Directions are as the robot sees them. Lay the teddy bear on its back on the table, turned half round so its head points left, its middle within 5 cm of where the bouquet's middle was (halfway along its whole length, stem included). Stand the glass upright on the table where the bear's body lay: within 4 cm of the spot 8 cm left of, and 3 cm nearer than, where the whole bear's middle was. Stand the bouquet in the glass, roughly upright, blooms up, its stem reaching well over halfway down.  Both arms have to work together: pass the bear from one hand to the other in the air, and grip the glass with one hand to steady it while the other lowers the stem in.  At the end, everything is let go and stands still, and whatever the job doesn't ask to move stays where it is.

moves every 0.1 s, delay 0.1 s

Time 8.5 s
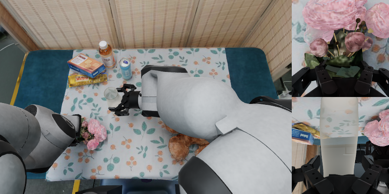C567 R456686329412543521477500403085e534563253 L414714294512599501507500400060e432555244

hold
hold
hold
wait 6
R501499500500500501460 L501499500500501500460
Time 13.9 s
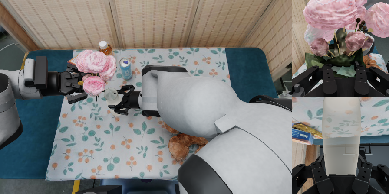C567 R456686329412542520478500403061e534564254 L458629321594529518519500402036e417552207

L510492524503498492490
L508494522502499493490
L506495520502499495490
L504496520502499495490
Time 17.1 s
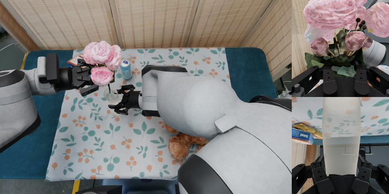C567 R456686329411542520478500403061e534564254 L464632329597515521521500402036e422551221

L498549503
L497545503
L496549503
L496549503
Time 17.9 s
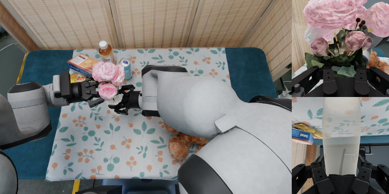C567 R456686329411542520478500403061e534564254 L464655328597515521522500402036e431554241

L495524506
L496523505
L497521504
L497519504
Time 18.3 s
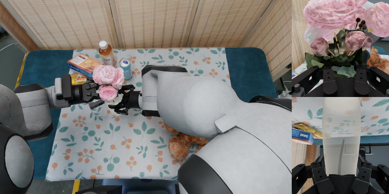C567 R456686329411542520478500403061e534564254 L463660328596515522522500402036e433556247

L498518504
L498517504
L498517504
L499514504
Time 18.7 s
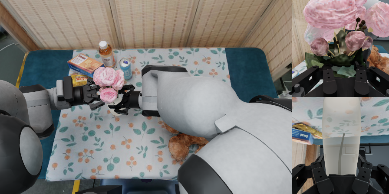C567 R456686329411542520478500403061e534564254 L462663328596515521522500402036e435558250

L499511504
L499509504
L499507504
L499506503
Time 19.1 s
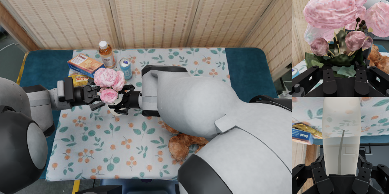C567 R456686329411542520478500403061e534564254 L462665328596515521522500402036e435559252

L499506503
L500505502
L500503501
hold
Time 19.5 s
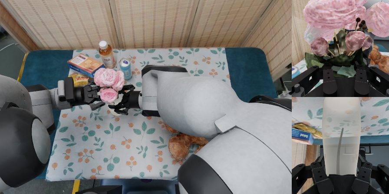C567 R456686329411542520478500403061e534564254 L462666329597515521521500402036e435560254

hold
hold
hold
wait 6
L500498499500500500540
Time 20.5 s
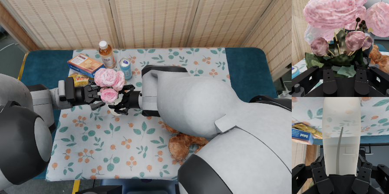C567 R456686329411542520478500403061e534564254 L462667329597515521521500402036e436560255

L500498499500500500540
L500498499500500500540
L500499499500500500540
L500500499500500500532
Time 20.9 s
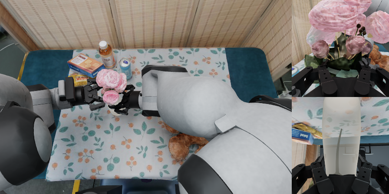C567 R456686329411542520478500403061e534564254 L462666329597515521521500402057e436560255

L500500499500500501524
L500501499500500501515
L500501499500500501506
hold
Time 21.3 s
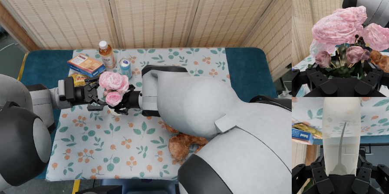C567 R456686329412542520478500403061e534564254 L462666330597515521521500402085e435560254

L500502498
L500502498
L500502499
L499502499
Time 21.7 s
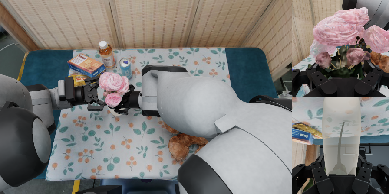C567 R456686329411542520478500403061e534564254 L462666329597515521521500402085e435560254

hold
hold
L491505497
L482509495
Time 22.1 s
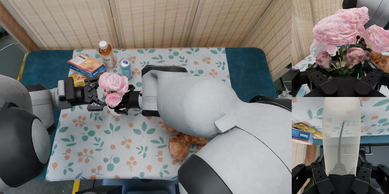C567 R456686329411542520478500403061e534564254 L462666329596516521521500402085e435560254

L469512493
L459513491
L457512491
L467510495
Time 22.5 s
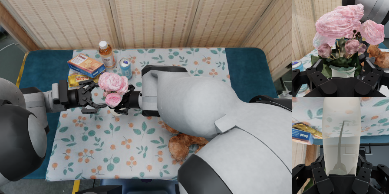C567 R456686329412542520478500403061e534564254 L454668327596517522523501403085e433560255

L473507498500503498500
L479505499499503498500
L480504499499504498500
L481504499499503498500
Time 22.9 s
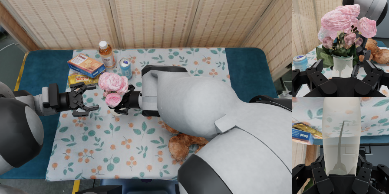C567 R456686329412542520478500403061e534564254 L446670325596517523523501403085e431562258

L482503499500503498500
L484503499500503498500
L486503499500503498500
L487503499500503498500
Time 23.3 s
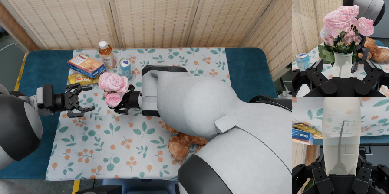C567 R456686329412542520478500403061e534564254 L441670324596517523523500403085e429563259

L488503500500503498500
L489503500
L492503500
L494503500
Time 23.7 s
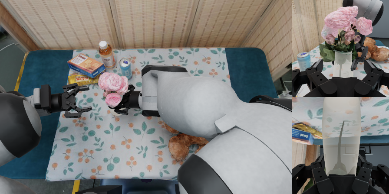C567 R456686329412542520478500403061e534563254 L439670324596517523523501403085e428564260

L496503500
L496503501
L496503501
L496503501
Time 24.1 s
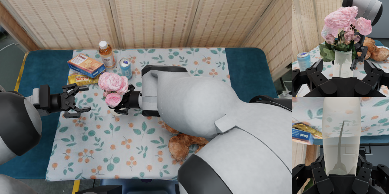C567 R456686329412542520478500403061e534563254 L438670324596516522522501402085e428564261

L498503501
L499502501
hold
hold
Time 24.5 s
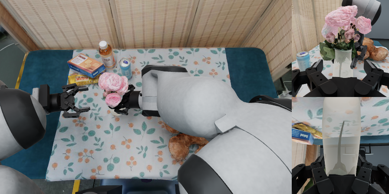C567 R456686329412542520478500403061e534563254 L437671324597515520520500402085e428566264

L501498500
L501498499
L501498499
L501498499
L501498499
L501498499
L501498499
R500500500500500500524 L499495499498497502500
R500500500500500500524 L497492499496496504500
